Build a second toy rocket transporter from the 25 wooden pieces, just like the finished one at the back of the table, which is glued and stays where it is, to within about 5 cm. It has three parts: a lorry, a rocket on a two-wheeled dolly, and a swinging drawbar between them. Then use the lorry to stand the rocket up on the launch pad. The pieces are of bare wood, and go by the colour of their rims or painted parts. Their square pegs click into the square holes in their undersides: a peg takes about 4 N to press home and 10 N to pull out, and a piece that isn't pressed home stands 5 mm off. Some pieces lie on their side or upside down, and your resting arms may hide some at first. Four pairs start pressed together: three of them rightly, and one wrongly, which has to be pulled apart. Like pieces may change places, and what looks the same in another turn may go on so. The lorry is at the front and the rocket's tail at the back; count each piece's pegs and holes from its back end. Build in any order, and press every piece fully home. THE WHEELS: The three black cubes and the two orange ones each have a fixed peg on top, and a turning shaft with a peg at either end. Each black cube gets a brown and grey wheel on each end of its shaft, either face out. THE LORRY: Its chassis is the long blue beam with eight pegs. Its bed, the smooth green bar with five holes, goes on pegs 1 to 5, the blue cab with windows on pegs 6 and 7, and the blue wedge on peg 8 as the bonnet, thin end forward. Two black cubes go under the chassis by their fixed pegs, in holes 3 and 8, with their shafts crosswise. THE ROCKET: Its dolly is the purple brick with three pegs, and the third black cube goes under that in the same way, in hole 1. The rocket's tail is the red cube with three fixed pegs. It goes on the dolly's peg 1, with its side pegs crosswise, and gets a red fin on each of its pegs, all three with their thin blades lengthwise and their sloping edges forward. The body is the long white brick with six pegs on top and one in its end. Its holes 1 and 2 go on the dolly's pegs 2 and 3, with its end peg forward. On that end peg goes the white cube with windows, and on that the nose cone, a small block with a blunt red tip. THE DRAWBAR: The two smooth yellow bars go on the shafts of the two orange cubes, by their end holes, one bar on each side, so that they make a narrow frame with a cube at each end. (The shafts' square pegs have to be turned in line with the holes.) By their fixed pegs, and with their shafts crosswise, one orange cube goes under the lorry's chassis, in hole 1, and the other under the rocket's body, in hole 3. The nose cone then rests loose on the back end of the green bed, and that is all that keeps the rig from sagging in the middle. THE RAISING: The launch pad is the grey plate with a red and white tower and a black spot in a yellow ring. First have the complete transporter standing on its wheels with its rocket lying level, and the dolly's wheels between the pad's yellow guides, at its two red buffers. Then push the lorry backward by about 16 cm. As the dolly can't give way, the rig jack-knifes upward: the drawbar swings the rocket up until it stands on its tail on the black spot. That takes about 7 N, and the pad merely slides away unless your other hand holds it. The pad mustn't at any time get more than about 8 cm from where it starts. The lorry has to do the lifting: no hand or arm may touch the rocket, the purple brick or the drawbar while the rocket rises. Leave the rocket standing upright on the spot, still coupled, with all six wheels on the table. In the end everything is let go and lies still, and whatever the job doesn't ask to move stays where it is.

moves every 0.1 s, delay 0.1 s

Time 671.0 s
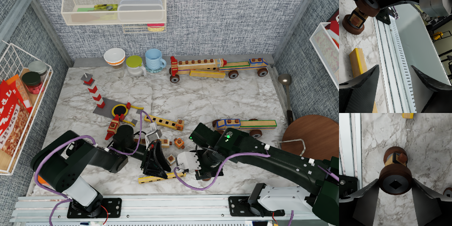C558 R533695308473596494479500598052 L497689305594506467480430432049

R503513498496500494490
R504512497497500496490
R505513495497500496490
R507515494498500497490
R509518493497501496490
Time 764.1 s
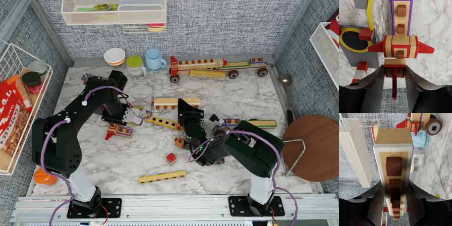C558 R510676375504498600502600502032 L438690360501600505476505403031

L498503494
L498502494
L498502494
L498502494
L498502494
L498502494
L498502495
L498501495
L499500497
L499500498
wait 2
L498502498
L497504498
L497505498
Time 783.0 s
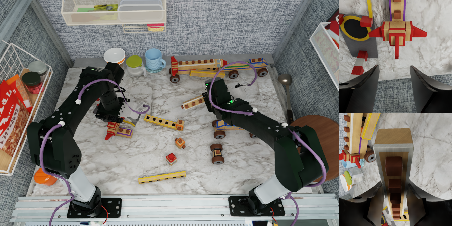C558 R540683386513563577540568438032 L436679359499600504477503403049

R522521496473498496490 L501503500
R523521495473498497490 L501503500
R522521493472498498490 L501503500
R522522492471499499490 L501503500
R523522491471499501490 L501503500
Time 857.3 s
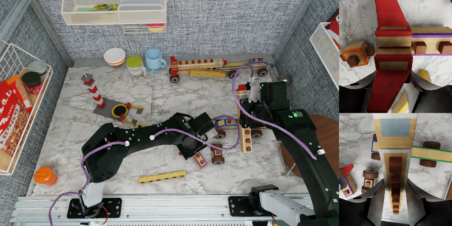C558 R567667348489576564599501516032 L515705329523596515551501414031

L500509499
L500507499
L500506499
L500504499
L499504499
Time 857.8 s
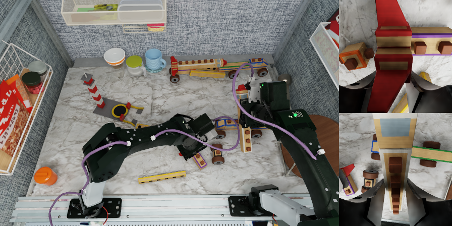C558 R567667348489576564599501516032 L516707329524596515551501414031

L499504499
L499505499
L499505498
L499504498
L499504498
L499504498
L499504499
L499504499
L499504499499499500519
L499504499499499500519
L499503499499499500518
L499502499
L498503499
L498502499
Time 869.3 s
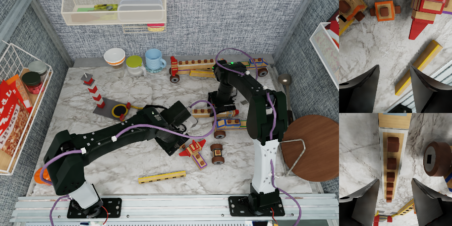C558 R546704380500600497514497401053 L497690330526594521564499423048

R499486508505484502500 L471477515507490494500
R498487508505483502500 L471473515509490494500
R498490507505483502500 L469474513508490495500
R498491506504480502500 L461476512508488495500
R498491508505484502500 L468479512507490496500
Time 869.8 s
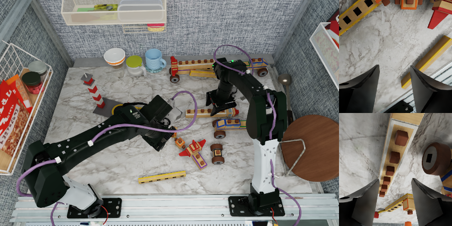C558 R545702380498600498532499405053 L484682334529591530574498433048

R498491508505483502500 L466478510507490497500
R497491508505482502500 L465479509507490498500
R497490509505480502500 L457479510506488498500
R497491509505484502500 L465482508506490499500
R498491508505483502500 L465480508507491499500
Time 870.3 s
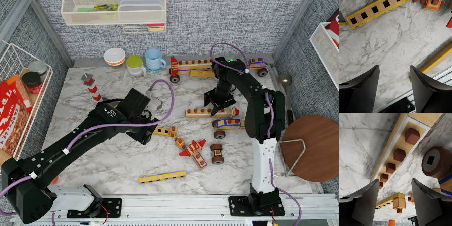C558 R544701380497600498547500412053 L473676337529587539582498443048

R498491507505481502500 L465481507507492499500
R498490508506480502500 L462482508506491499500
R496490509506476502500 L458479509507490499500
R495490508506473503500 L461479507507492499500
R495490509507470503500 L471490505506495500500
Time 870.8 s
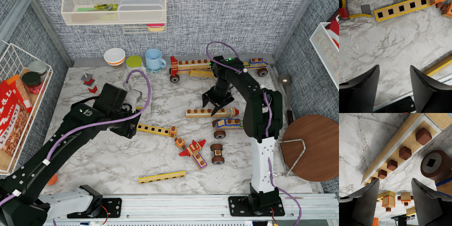C558 R542701380495600499565502424053 L458668341524583550591499458048

R495490508506469503500 L481501503504498500500
R496490507506469503500 L493505500503502501500
R495490508507468504500 L498503502503503500500
R496490507507468504500 L500496506505502499500
R496490507507468504500 L501493507505502499500
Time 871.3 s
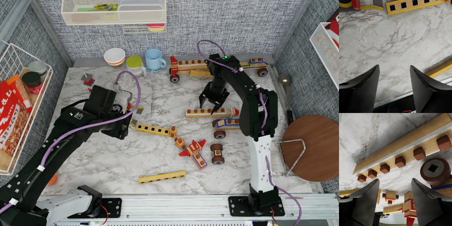C558 R540700380493600499585505447053 L453670340521584550592500461048

R495490509508468504500 L501493507505502499500
R495490509508468504500 L501493507505502499500
R495490508508468504500 L500493507505502499500
R495490509508468504500 L500493507505502499500
R495490509509468504500 L501493507505502499500
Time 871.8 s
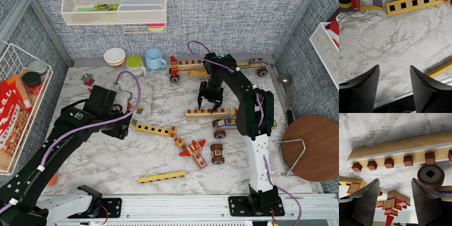C558 R538700380490599498597510479053 L453670340522584550592500461048

R494490510509467504500 L501493507505502499500
R494491509509468504500 L501493507505502499500
R493490511509468504500 L501493507505502499500
R494491510509468505500 L501493507505502499500
R494490511509468505500 L501493507505502499500
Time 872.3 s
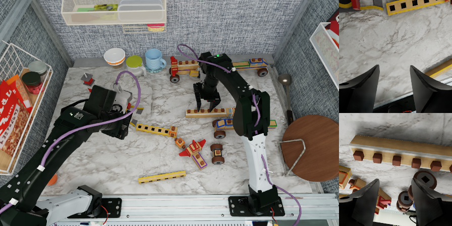C558 R536699379487599498598513513053 L453670340522584550592500461048

R494490510509468505500 L501494506505501499500
R494490511510468505500 L500494505504501499500
R493490511510468505500 L500496503503500499500
R492490511510468506500 L500498502
R492489511510468506500
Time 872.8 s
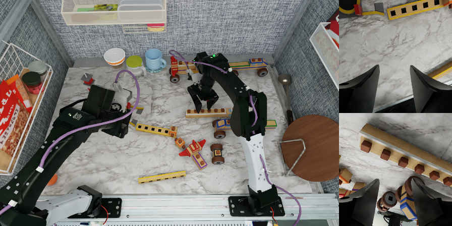C558 R534698379485599497588515546053 L453669341523582553591501459048

R492489512511468506500
R492489512511468506500
R491489512511468506500
R491488511511468506500
R491487511512468507500
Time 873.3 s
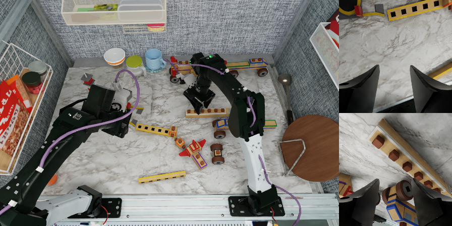C558 R532698379483598496567515573053 L453669341523581553591501459048

R491486511512468507500
R491486510512468507500
R490483511513468508500
R489481512514468508500
R489478513515468509500
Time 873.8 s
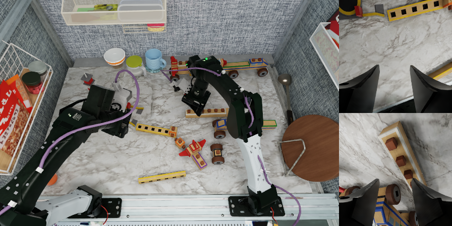C558 R531701378482598492538514591053 L453669341523581554591501459048

R488474514516468510500
R488477514515471510500
R488480514515475510500
R490483513513482509500
R491485513512488508500
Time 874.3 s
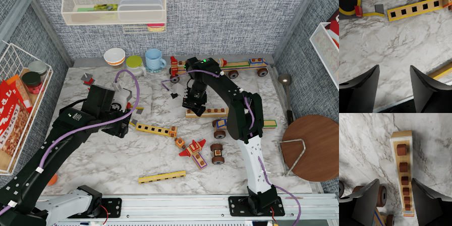C558 R529701378480598491508511599053 L453669341523581554591501459048

R491484514511492507500
R491484514511495507500
R491485513510496507500
R491484513510497507500
R492481513510497507500
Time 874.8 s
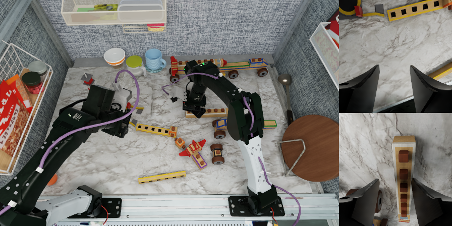C558 R528705378480598491502510600053 L453669341523581554591501459048

R492478513510497507500
R492478513510497507500
R492478513509497507500
R492478512509497507500
R493478512509497507500
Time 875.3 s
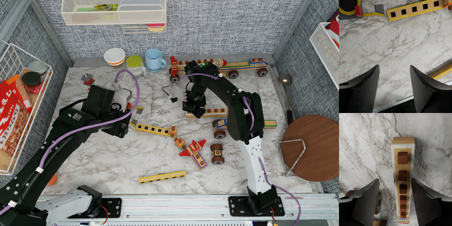C558 R528705379479597492502509600053 L453669341523581554591501459048

R493478512509497506500
R493478512509497506500
R493478511509497506500
R493478512509497506500
R493478511509497506500
R494478512509497506500
R494478512509497506500
R500500500500500500500
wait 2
R500499502
R500499503
R500490503
R499480504502500501500
R498471509505499504500
R495463517510498507500
R495472517511497507500
R495479516511497507500
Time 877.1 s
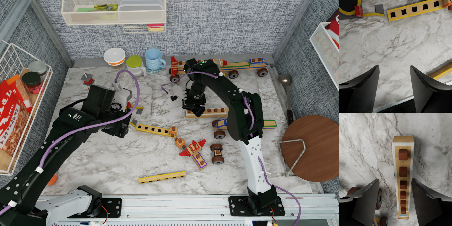C558 R528702379479597492501508600053 L453669341523581554591501459048

R495483515510497507500
R496486514509498507500
R495486514509498507500
R495485513509498507500
R495483513509498507500
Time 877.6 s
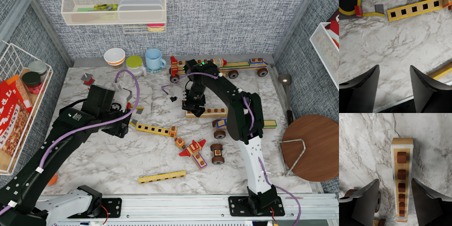C558 R527704379479597492500508600053 L453669341523581554591501459048

R496480513509498507500
R495477514509498507500
R496477513509498506500
R496477513509498506500
R496477513509498506500
R496477513509498506500
R496477513509498506500
R496477513509498506500
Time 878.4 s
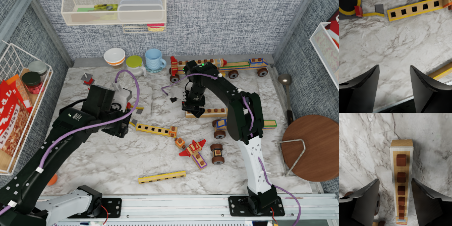C558 R527705379478597493500507600053 L453669341523581554591501459048

R496478511508499506500
R497483508506499505500
R499492505503500503500
R501501502
R502505501
